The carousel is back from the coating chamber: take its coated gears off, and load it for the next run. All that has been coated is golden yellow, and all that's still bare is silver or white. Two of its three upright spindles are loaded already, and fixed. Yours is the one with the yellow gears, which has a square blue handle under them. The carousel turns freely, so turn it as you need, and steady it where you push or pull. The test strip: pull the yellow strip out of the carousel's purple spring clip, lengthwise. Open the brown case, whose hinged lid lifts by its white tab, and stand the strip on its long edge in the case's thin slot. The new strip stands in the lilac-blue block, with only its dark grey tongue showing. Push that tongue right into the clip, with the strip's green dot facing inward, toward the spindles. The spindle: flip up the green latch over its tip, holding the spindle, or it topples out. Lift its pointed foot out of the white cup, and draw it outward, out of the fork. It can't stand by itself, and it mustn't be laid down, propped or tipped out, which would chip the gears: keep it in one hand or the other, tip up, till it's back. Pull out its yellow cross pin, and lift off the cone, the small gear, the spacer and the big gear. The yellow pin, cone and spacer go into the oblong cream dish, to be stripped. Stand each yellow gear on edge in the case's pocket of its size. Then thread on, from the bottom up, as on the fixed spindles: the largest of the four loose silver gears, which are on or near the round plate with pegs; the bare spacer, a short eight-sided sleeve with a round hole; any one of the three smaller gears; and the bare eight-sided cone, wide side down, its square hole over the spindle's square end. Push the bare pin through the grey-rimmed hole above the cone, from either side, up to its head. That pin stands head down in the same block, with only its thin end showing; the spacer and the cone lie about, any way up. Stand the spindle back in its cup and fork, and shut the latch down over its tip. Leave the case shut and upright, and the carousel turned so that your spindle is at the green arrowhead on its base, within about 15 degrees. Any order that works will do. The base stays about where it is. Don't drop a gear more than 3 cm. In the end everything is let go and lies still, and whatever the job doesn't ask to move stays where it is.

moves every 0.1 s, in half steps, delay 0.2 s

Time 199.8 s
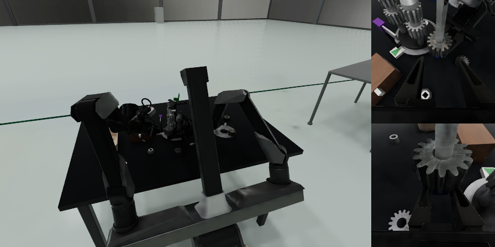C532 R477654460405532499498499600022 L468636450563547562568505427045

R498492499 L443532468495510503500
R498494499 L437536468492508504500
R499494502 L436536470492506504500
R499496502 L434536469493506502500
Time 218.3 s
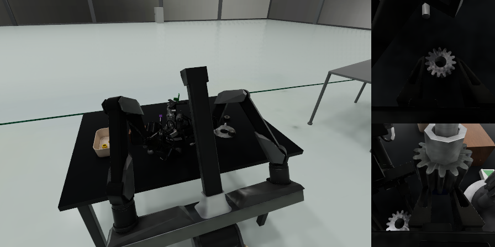C532 R477653460405531499498498600022 L492666446568561541553497415042

L482386503514490496490
L469378492518484495490
L459378490520480496490
L459376491518482495490
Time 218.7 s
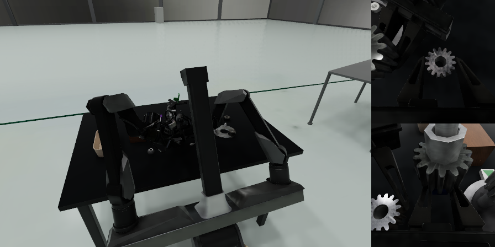C532 R477653460405531499498498600022 L488648445565560547558501419042

L461372498516484495490
L469364518513488493490
L477366526506494494490
L481372534502496494490
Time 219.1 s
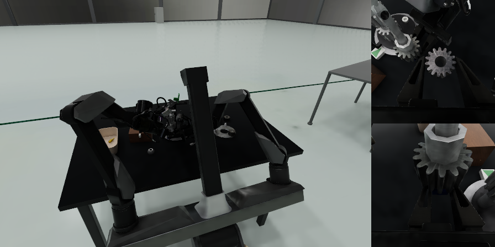C532 R477653460405531499498498600022 L482631443559558556566505425042

L484376537497498495490
L487394557499496497490
L487412576501490498490
L495460565500490500490
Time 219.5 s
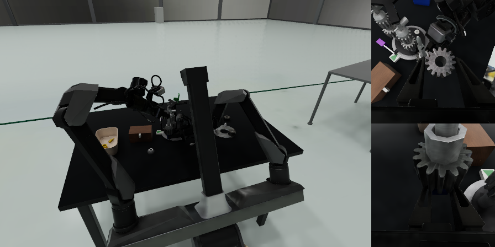C532 R477653460405531499498498600022 L478609449559559555567502426042

L500490546502494501490
L503504530
L502498526503496499490
L499496523504496499490
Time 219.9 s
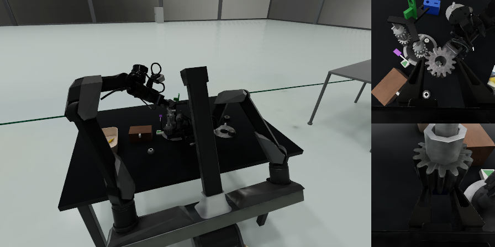C532 R477653460405531499498498600022 L477603459556560557571502429042

L500494521504496499490
L500492521505496497490
L500492521505496497490
L499494518
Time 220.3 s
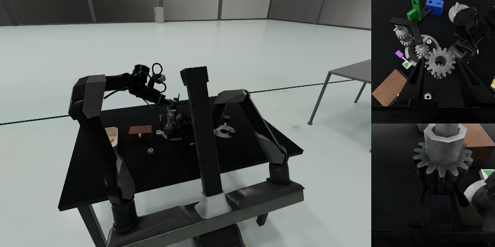C532 R477653460405531499498498600022 L478604462555560558572502431042

L500492513
L500490508
L498488506
L498488506
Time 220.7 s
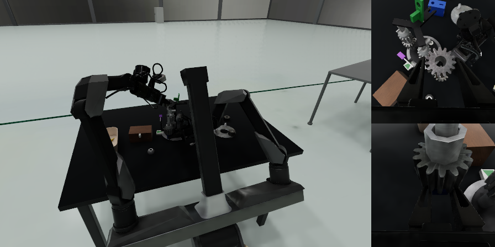C532 R477653460405531499498498600022 L478605464554560559573502431042

L498488506
L498488506
L498488506
L500486506
L500488506
L499492504
L499494502
L499494502
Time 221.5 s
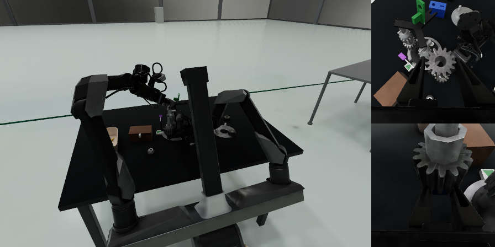C532 R477653460405531499498498600022 L477604465554559560573503432042

L499494502
L499494502
L499494502
L499494502
L499494502
L499494502
L499494502
L499494502
L499494502
L499496502
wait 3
L502500494
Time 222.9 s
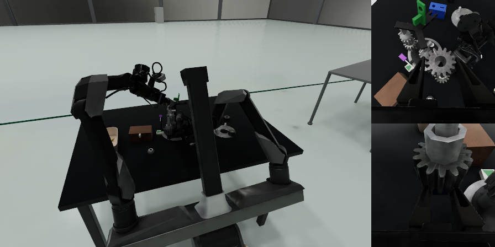C532 R477653460405531499498498600022 L477603465554559560573503432042

L505500489
L507504485
L506502487
L506502487
L508504488
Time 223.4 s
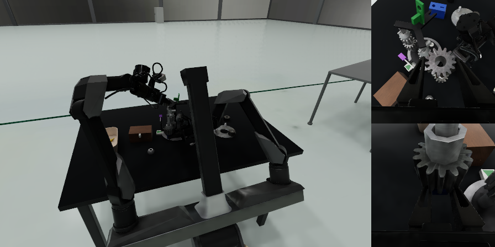C532 R477653460405531499498498600022 L478604464554558561573503432042

L508504488
L508506488501500498490
L509506486
L507506485
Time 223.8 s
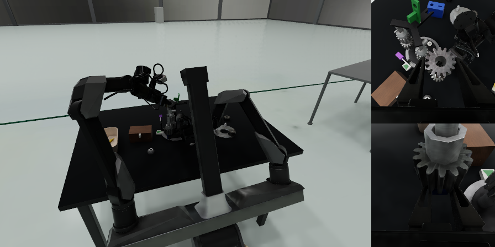C532 R477653460405531499498498600022 L479604462554558561573503432042

L505508491
L501512496
L501514496
L501516496
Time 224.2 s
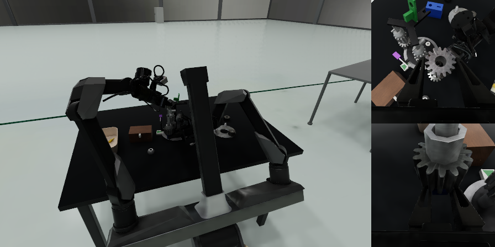C532 R477653460405531499498498600022 L480605460554557561573503432042

L498516499
L498514499
L499516497
L501516498
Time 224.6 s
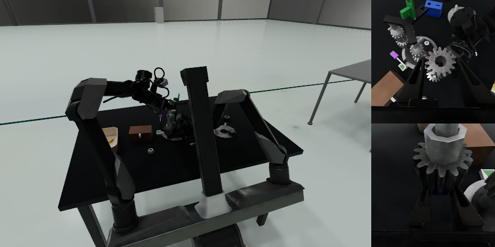C532 R477653460405531499498498600022 L481608460555557561573502432042

L499516497
L498516499
L501518498
L501518498
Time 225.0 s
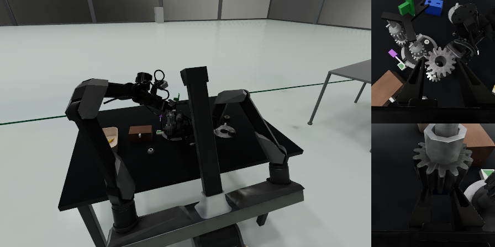C532 R477653460405531499498498600022 L480610460555557561574502432042

L501518498
L500518500
L501520498
L501522498
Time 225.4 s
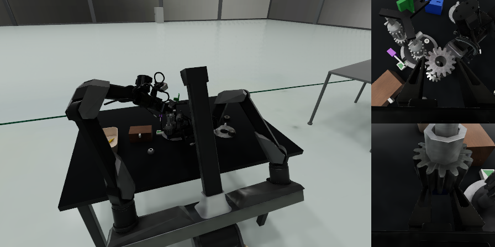C532 R477653460405531499498498600022 L480612460555557561574502432042

L501522498
L501520498
L501518498
L503520499
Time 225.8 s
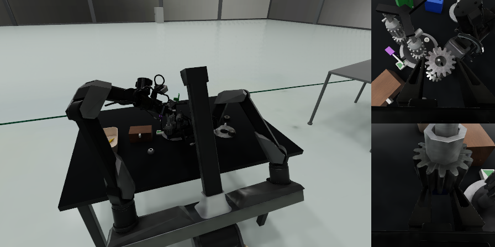C532 R477653460405531499498498600022 L480615460555557562574502432042

L503520497
L501522496
L501524496
L501522496
